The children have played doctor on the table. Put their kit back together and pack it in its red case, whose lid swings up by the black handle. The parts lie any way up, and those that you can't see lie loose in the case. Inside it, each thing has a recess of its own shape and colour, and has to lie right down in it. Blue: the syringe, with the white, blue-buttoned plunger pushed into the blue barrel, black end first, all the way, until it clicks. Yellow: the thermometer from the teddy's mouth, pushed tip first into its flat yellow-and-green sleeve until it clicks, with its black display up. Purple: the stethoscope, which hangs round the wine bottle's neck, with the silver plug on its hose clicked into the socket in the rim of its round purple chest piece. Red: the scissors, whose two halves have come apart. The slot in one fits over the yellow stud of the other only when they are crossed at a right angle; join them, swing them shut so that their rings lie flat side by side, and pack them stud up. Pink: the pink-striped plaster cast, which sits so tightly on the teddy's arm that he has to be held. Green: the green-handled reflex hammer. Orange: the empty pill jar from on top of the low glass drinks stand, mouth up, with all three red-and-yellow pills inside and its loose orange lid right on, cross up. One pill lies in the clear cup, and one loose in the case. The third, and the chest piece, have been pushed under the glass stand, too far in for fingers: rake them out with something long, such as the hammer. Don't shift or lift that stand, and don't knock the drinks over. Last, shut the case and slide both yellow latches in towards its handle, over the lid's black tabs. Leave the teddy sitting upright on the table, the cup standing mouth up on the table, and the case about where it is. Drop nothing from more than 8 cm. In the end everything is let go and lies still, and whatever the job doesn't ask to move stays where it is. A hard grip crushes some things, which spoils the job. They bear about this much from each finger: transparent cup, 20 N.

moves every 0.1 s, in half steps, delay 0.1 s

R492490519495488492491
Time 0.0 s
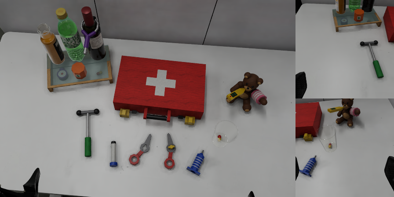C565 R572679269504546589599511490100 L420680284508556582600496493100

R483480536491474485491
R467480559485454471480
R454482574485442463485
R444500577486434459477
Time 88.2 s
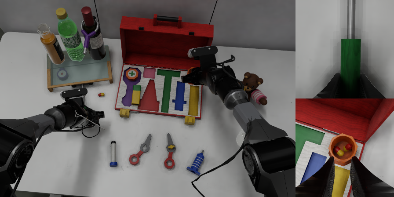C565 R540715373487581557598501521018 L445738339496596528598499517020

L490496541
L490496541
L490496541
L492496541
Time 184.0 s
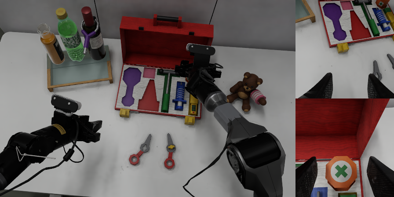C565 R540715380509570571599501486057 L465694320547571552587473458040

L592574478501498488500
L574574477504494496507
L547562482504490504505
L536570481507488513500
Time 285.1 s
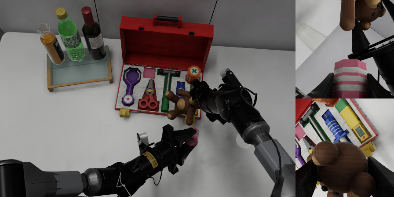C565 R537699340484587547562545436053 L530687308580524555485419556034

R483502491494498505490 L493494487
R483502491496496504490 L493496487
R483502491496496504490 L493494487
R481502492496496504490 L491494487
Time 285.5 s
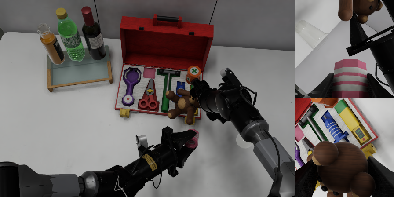C565 R538700341485587547562545436053 L530686306580524555485419556034

R481502488494498505490 L491496491
R481500486494498505490 L494500497
R481498486494498505490 L494502501
R481496486494498505490 L496504500
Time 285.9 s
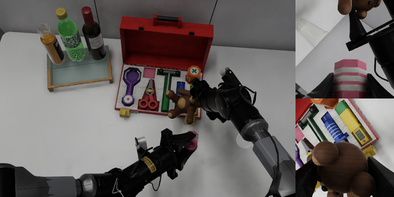C565 R538701342485587547562545436053 L529685305580524556485419556034

R481498486494498505490 L496502500
R485500485494498505490 L496502500
R487500485494498503490 L496502500
R491500489
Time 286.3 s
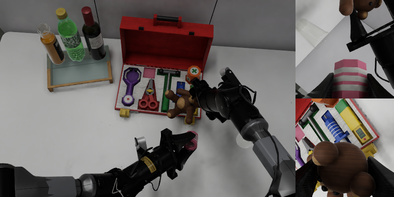C565 R537701341484588546562545435053 L529685305579524556485419557034

R494498495
R498496498
hold
hold
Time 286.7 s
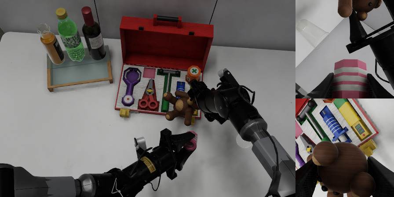C565 R536701340483588544562544435053 L529685305579524556485419557034

hold
R520500518505488492490 L502506498507510509490
R539502535509476483490 L504510498514520519490
R569508558514460473490 L502514502527534534490
R595518572515452465490 L501516510536542545490
R609524575515446461490 L496520522541542553490
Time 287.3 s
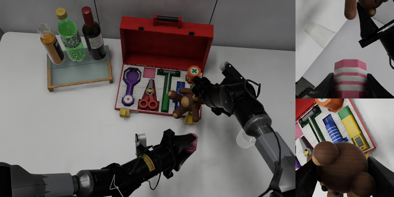C565 R542700346484587546575541448053 L529687304583530547502414552034

R613524575517444460490 L493520535545540554490
R616524568515444461490 L487518559547534558490
R620522564514446459490 L481520578549528560490
R623524554512446459490 L475524601548520562490
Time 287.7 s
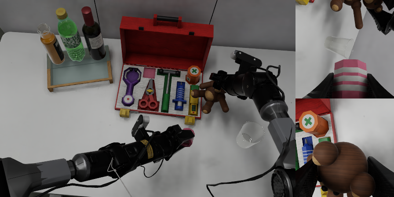C565 R560704357488587548594525478053 L526691310580546538538412527034

R627524549510448457490 L470534613546514562490
R614530538509456463490 L465536624543508560490
R601534529507462467490 L463536628541504559490
R562536519504476480490 L461534630537498553490
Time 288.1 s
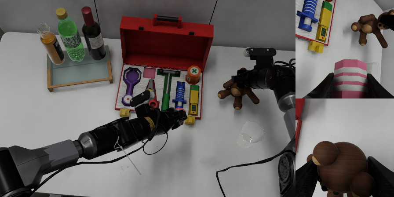C565 R579708364492586550600505508053 L521695327566561544568427501034

R533536511503490490490 L461534630534496549490
R515530507 L461538628530494548490
R506526505 L459540628528492546490
R506524499 L457546626526492544490
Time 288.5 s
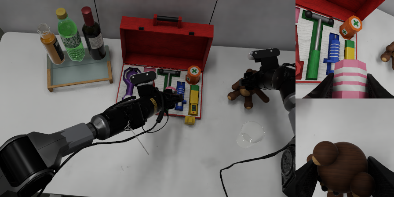C565 R584711366494586551599498515053 L516701347547568556585449490034

R506520497 L457548624526494544490
R506516497 L454554620524494542490
R504514498 L454560618522494542490
R504514498 L454568612522494540490
